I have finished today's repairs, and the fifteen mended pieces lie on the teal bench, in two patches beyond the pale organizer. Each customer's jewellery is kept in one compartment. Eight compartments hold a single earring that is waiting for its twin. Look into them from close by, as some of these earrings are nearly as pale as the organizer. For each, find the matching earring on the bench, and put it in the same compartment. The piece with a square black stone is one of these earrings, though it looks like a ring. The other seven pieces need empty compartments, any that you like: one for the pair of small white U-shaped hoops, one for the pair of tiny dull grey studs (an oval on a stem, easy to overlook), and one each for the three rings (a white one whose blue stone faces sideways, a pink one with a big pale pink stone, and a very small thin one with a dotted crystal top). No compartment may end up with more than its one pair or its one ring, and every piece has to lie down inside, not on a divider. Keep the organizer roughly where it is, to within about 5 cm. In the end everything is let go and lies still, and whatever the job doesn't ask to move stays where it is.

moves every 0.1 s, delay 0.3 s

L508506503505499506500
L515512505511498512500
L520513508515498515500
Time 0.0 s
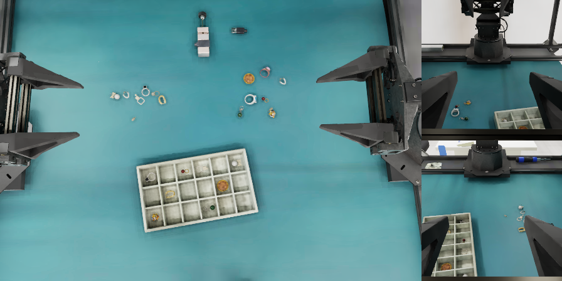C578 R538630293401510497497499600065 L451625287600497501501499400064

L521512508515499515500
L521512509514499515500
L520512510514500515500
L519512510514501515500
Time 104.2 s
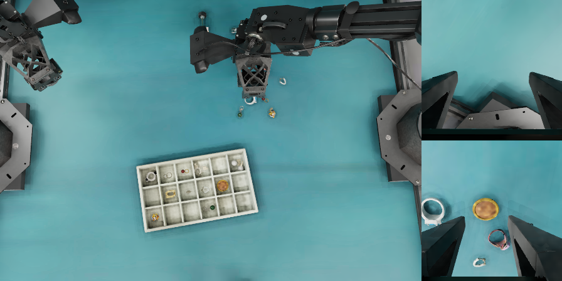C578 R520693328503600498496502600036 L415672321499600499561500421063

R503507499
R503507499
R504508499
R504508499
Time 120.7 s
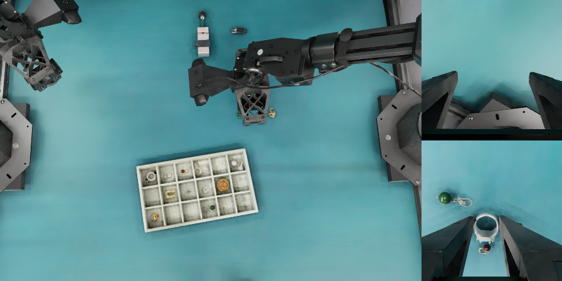C578 R520697315505600497491503600021 L415672321499600499561500421063

R495476491
R493481477501497502490
R491484464501497502490
R492487466501496502490
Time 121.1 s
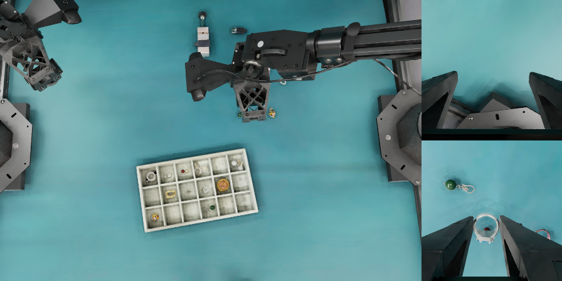C578 R519689315506600497491503600021 L415672321499600499561500421063

R493490465500497502490
R493492463
R492492461500498502490
R492493456500497502490
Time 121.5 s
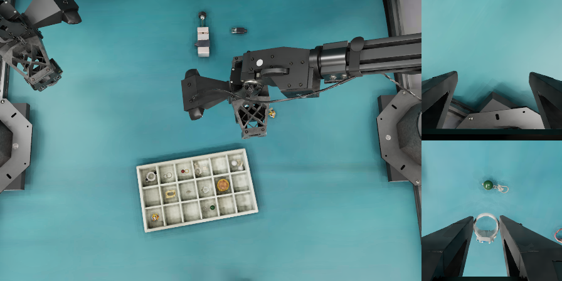C578 R518687306506600498488503599021 L415672321499600499561500421063

R492494455500497502490
R492495457500497502490
R493497457
R494500459500498500490
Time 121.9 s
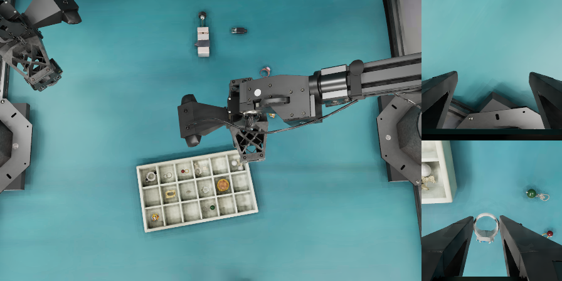C578 R516686294505600498487502599021 L415672321499600499561500421063

R495501462
R496500471
R497501475500498500490
R497502479
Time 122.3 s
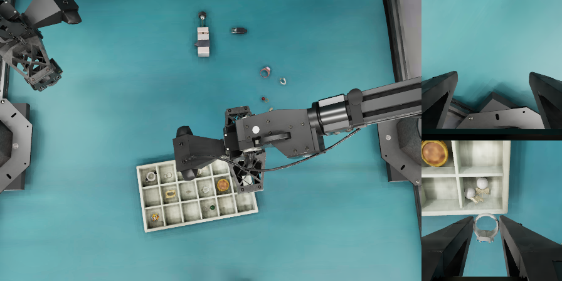C578 R515685280504600499485502599021 L415672321499600499561500421063

R497502480500498501490
R498501484
R498504490
R497506494
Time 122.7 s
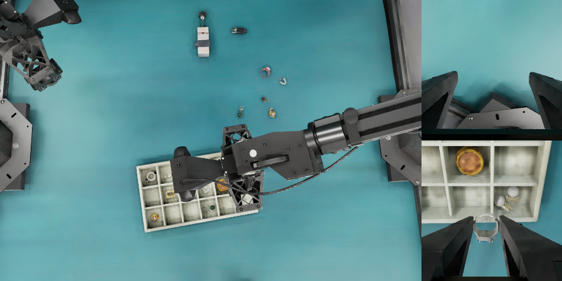C578 R514685273505600499483502599021 L415672321499600499561500421063

R498508495
R499506495
R500507497
R500508498
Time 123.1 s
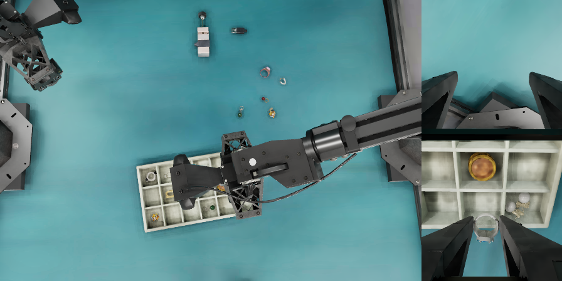C578 R513687271504600499482502598021 L415672321499600499561500421063

R501508498
R502506498
R503504499
R503503499
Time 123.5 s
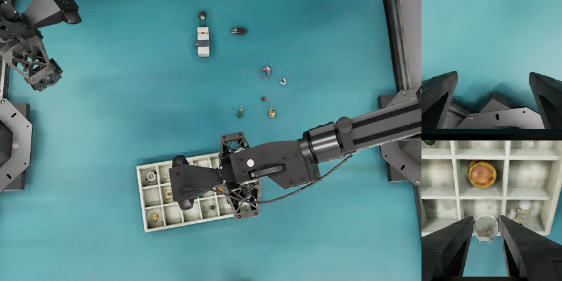C578 R512688271503600499482502598021 L415672321499600499561500421063

R503503499
R503503498
R502503499
R501501498
R501501498
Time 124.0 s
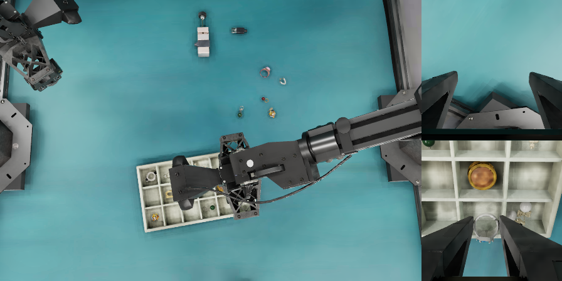C578 R513689271503600499482502598021 L415672321499600499561500421063

hold
hold
hold
hold
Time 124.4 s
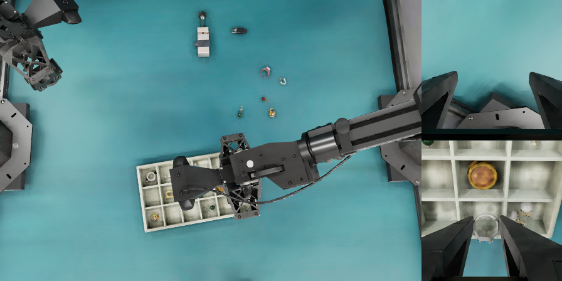C578 R513690270504600499482502598021 L415672321499600499561500421063

hold
R500501500
R500501499
R501503498
R500504499
R500505499
R501506500
R500503500
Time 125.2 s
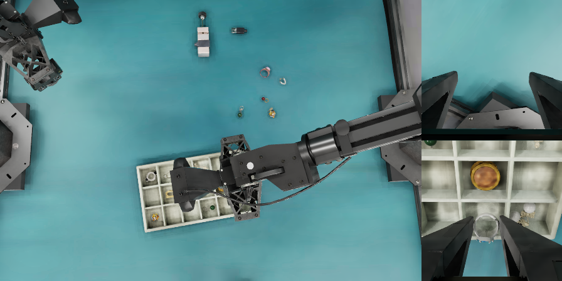C578 R513690270504600499482502598021 L415672321499600499561500421063

R501502500
hold
hold
hold
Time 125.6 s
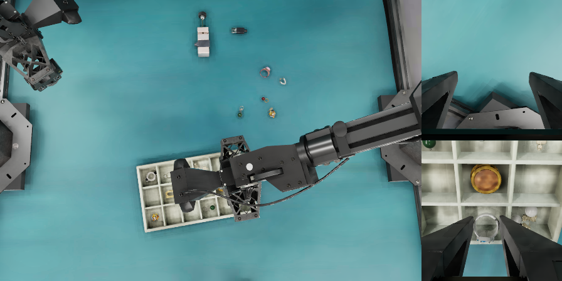C578 R513692270504600499482502598021 L415672321499600499561500421063

hold
R500501500500499499514
R500500500500499500506
hold
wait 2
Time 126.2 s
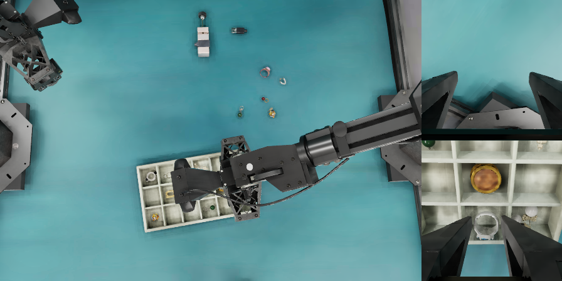C578 R513692270504600499482502598027 L415672321499600499561500421063

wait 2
R497488499
R494478498
R494478503499506501500
R496482508499512502500
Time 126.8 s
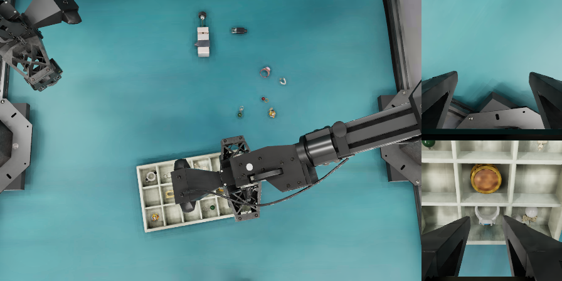C578 R513692270504600499482502598027 L415672321499600499561500421063

R501486522499516502492
R505489536500517502492
R507493535500514502495
R507494536500512502500
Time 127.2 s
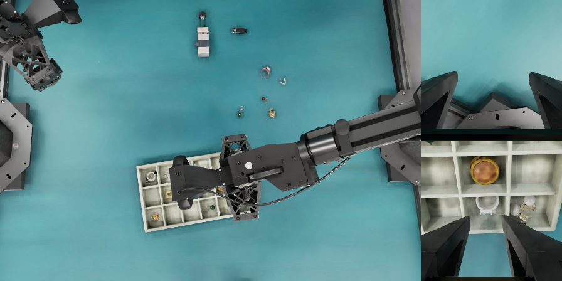C578 R514688271506600499490502599024 L415672321499600499561500421063

R509495538500512502500
R511495542500513501500
R507495531500509501500
R508496531500509501500
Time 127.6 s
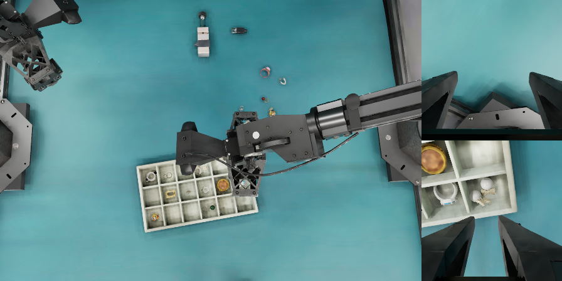C578 R516687281505600498503502600019 L415672321499600499561500421063

R509496534500510501500
R511497541500512501500
R508497532500509501500
R508497531500509501500
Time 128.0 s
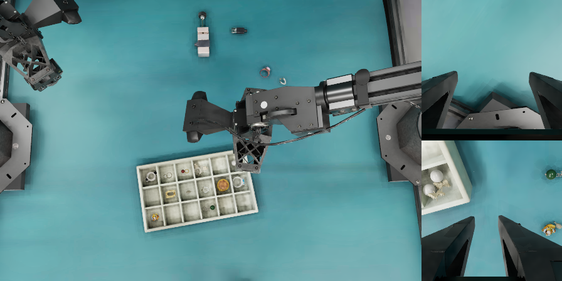C578 R520687293505600497515502599019 L415672321499600499561500421063

R510498533500509501500
R511498537500510501500
R509498532501509501500
R507498525501510501500
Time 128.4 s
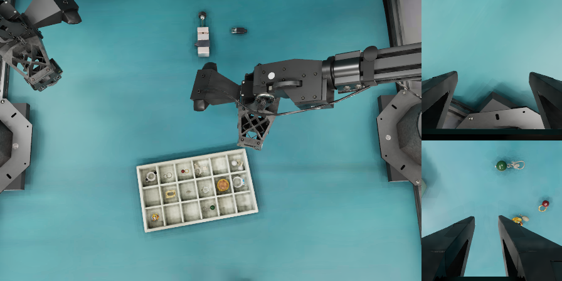C578 R524687304505600497525502597019 L415672321499600499561500421063

R506499520500510501500
R506499519500511501500
R505499516500509501500
R503502510500506501500
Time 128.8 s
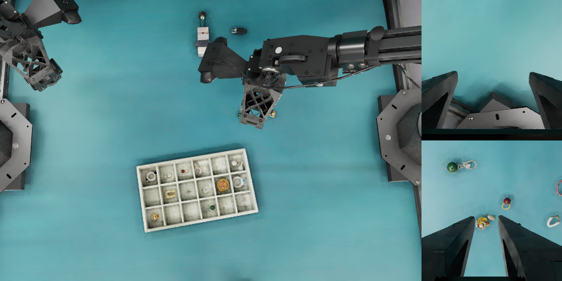C578 R526687312504600497535502594019 L415672321499600499561500421063

R501504505500503501500
R501506503
R501506503
R502508502
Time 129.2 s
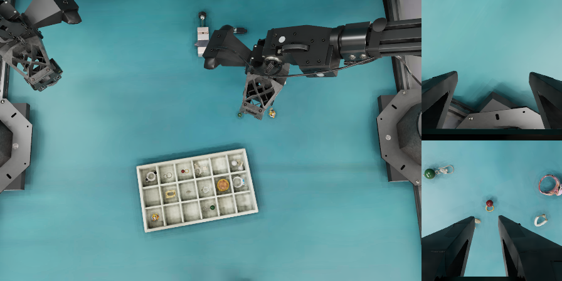C578 R527688316503600497540502591019 L415672321499600499561500421063

R502510501
R502510500
R501507501
R502505501
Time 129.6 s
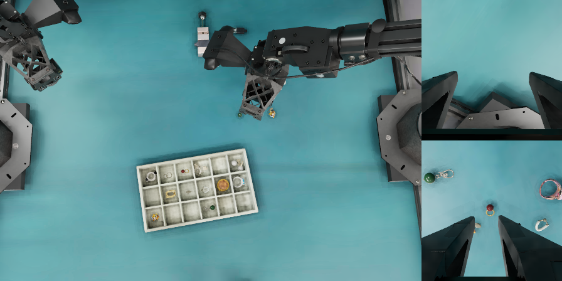C578 R527689316502600497540502591019 L415672321499600499561500421063

R503503501
R502503502
R502503501
R502502501
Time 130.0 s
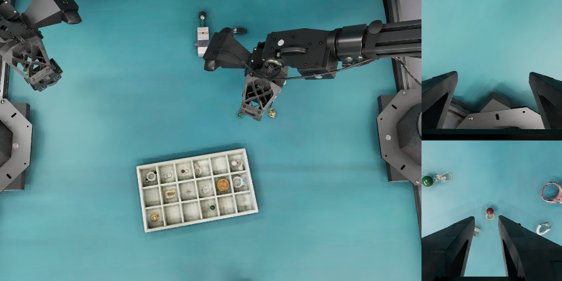C578 R527691316502600497541502591019 L415672321499600499561500421063

R501502501
hold
hold
hold
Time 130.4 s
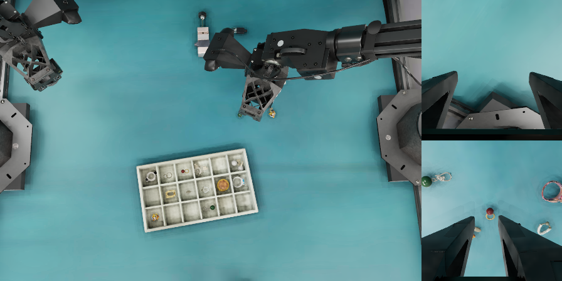C578 R527691316503600497542502591019 L415672321499600499561500421063

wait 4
R501504501501499500500
R501507502501498500500
R502509502500497500500
R502507502
R502507502
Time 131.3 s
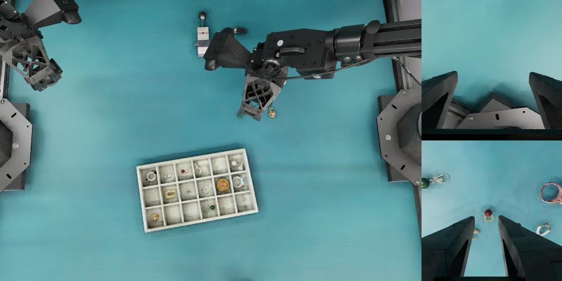C578 R527692316502600497542502591019 L415672321499600499561500421063

R502508500
R502507499
R501506499
R501506498
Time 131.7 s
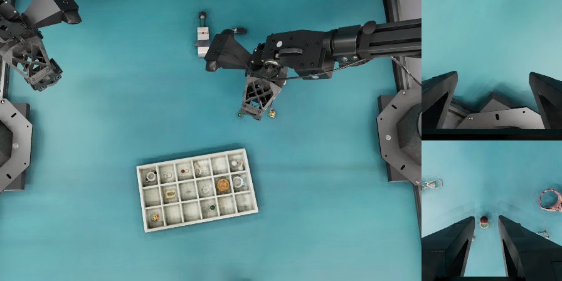C578 R527695317502600497541502591019 L415672321499600499561500421063

R500504498
R500502498
R501501498
R501500498
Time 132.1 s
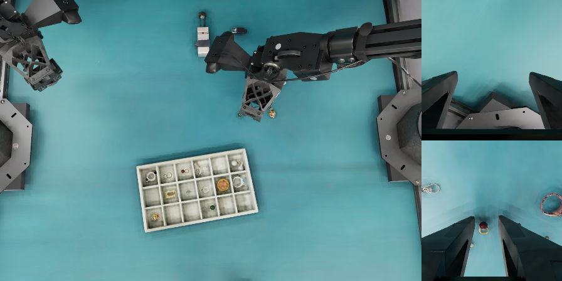C578 R527697317502600497541502591019 L415672321499600499561500421063

R501500498
hold
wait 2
R500500500500500500481
R500499500500500500481
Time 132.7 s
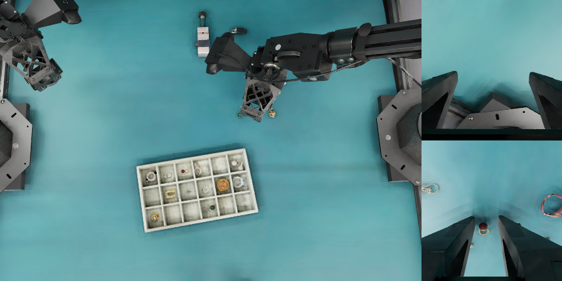C578 R528697317503600497540502591019 L415672321499600499561500421063

R499499500500500500493
R500500500500500500494
R499499500500500500494
R499500499500500500494
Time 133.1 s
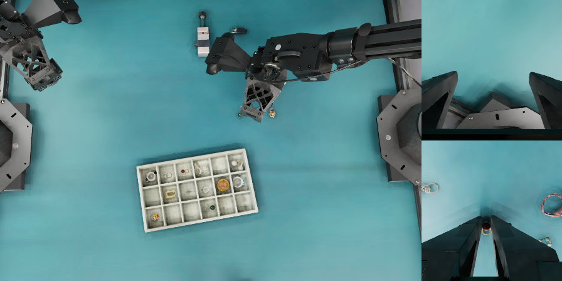C578 R528697317503600497540502591007 L415672321499600499561500421063

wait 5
R497491500
R494483501
R493475502
R494469502
R492472498501495503494
R489477494501490503494
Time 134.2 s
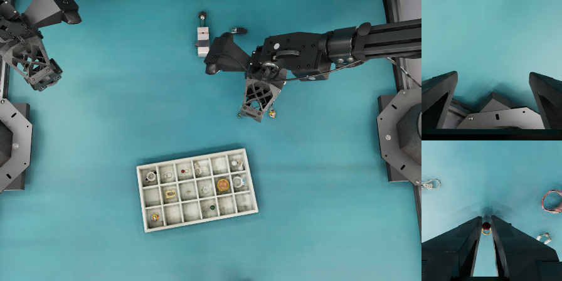C578 R528695317505600496540502592007 L415672321499600499561500421063

R479482485501488503494
R472484478501488502494
R475489479501490502494
R475495478500491501494
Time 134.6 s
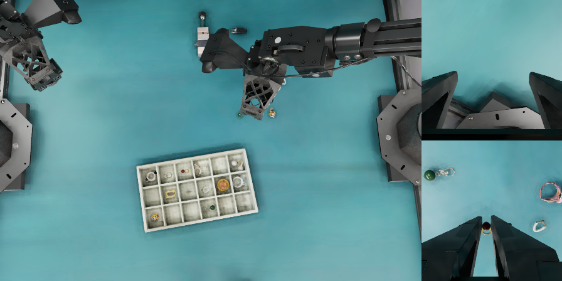C578 R525688314504600497532502595007 L415672321499600499561500421063

R472497477500491501494
R469497474500491501494
R468498472500491501494
R467498471500491500494
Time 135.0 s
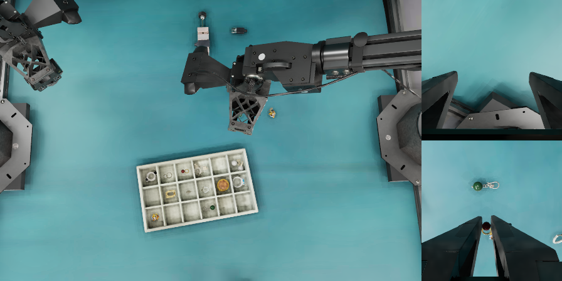C578 R517686307503600497522502597007 L415672321499600499561500421063

R468498472500491500494
R468497471500490501494
R468496472500490502494
R467496472500491502494
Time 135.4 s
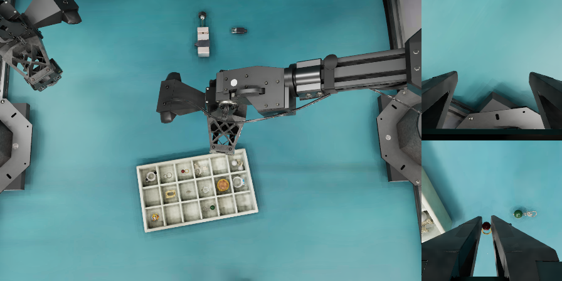C578 R507686298504600498511502599007 L415672321499600499561500421063

R467496472500491501494
R468497472500491501494
R470496474500492501494
R478495481500494502494
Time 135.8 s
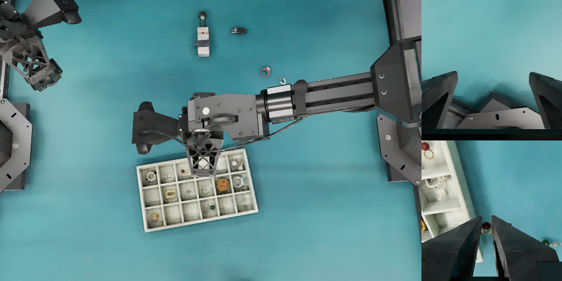C578 R495686286505600498498502600007 L415672321499600499561500421063

R481495485500493502494
R482495488500492502494
R483495489500492502494
R488494493500495502494
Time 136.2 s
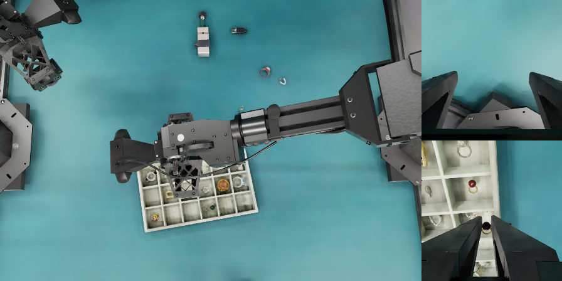C578 R488687279505600499490502599007 L415672321499600499561500421063

R493498496500497502494
R495500500
R496503501
R497502501
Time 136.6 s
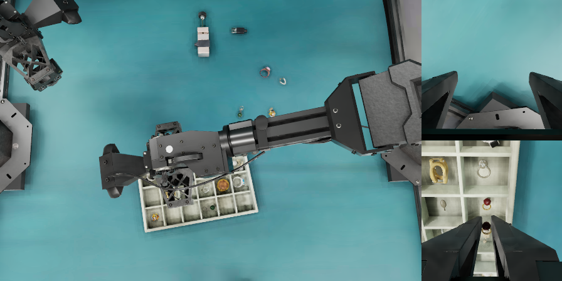C578 R484688275506600499482502598007 L415672321499600499561500421063

R498503502
R499504503
R499505504
R499502504
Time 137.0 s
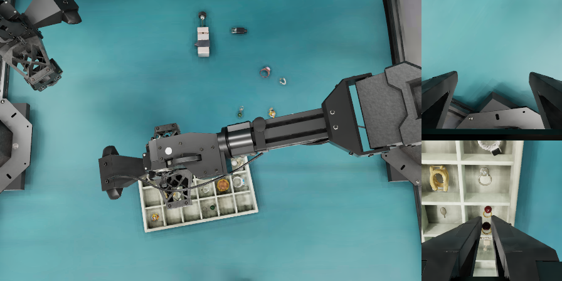C578 R483690275504600499482502598007 L415672321499600499561500421063

R499499504
R499497504
R499497504
R499497504
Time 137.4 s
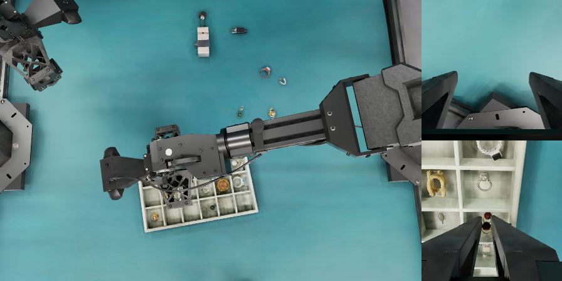C578 R483692275504600499481502598007 L415672321499600499561500421063

R499497503
R499497502
R499496502
R499496502
R499496502
R499496502
R499496501
R499496500
R499496500
R499496500
R500498500
R500498500
R499498500
hold
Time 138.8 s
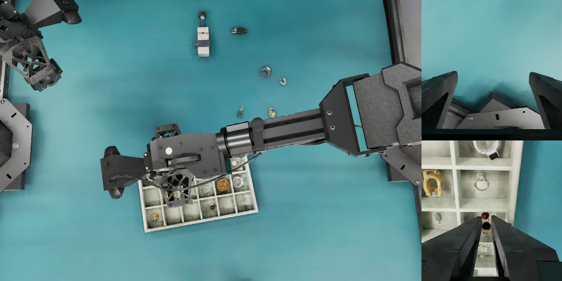C578 R483692276504600499481502598007 L415672321499600499561500421063

hold
hold
R500500500500501500514
R500500500500501500506
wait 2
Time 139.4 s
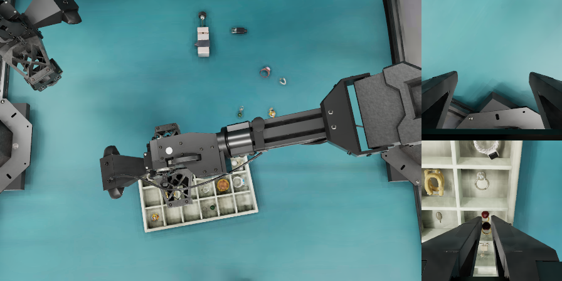C578 R483692276504600499481502598008 L415672321499600499561500421063

hold
hold
hold
R497490499
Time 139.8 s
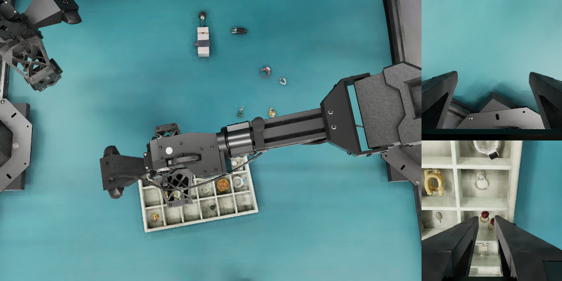C578 R483692276504600499481502598013 L415672321499600499561500421063

R494480499499500500500
R497481503499496500500
R503488508499492500500
R512494518500491501519
R522498526500491500519
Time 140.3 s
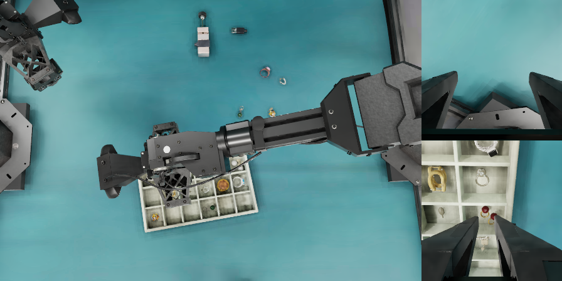C578 R482688276505600499481502598013 L415672321499600499561500421063

R520500524500493500512
R522502526500494499500
R525503527500493499500
R527503530500492500500
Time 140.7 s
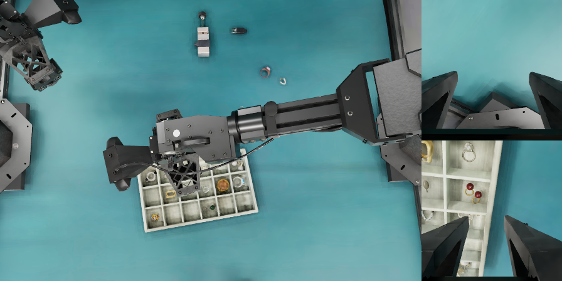C578 R486685282504600499471502596030 L415672321499600499561500421063

R518504521500495500500
R519504521500496499500
R524506523500494498500
R528505529500493499500
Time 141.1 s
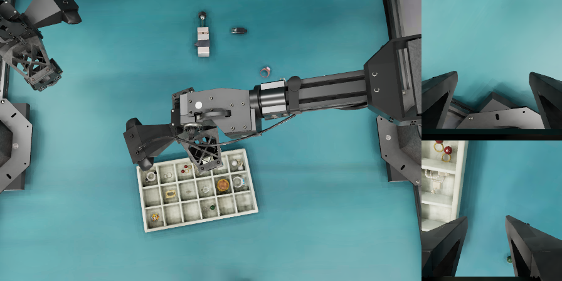C578 R494685292503600499464503593032 L415672321499600499561500421063

R519505522500496499500
R520505522500495499500
R524507523500493498500
R528507527500493498500
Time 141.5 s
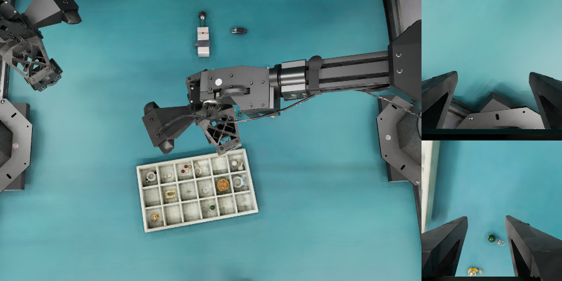C578 R502684302503600499459502591032 L415672321499600499561500421063

R520507522500496498500
R521507521499496498500
R524508523499493498500
R528508528499493498500
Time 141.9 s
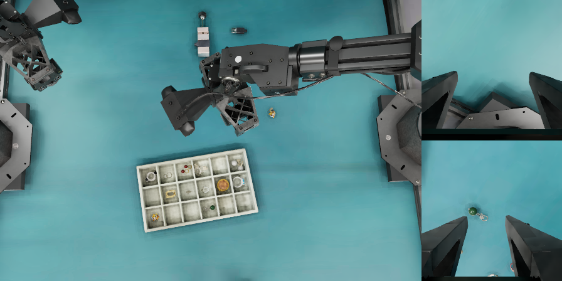C578 R508684309503600499452502588032 L415672321499600499561500421063

R521508520499496498500
R521508520499496498500
R523509520499494498500
R525509524500494498500
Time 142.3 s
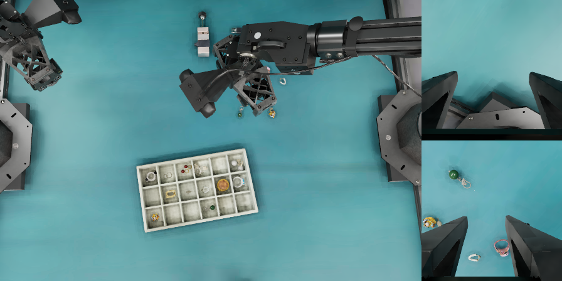C578 R515684318503600499447502584032 L415672321499600499561500421063

R522509520499496498500
R518510515499495498500
R516511512499493497500
R514511510499493497500
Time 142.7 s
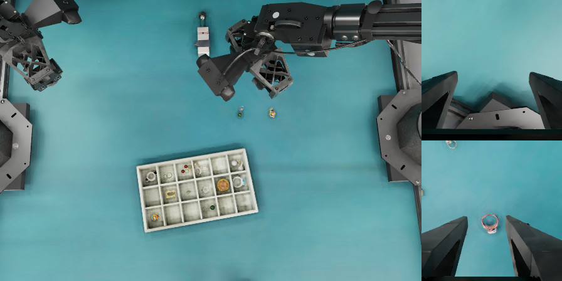C578 R522684326502600499441502581032 L415672321499600499561500421063

R511510507499495497500
R508513502499498498500
R505515499
R504517498498499497500
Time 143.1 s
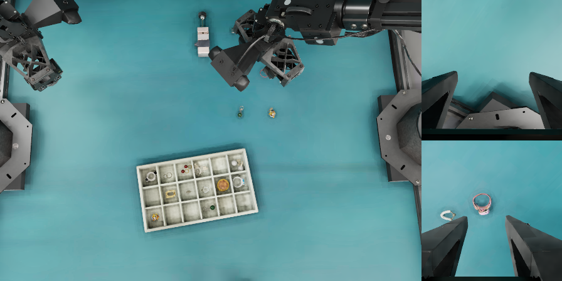C578 R526685332502600500436502577032 L415672321499600499561500421063

R504516498498499497500
R504518497498499497500
R504521495498499496500
R505522495498499496500
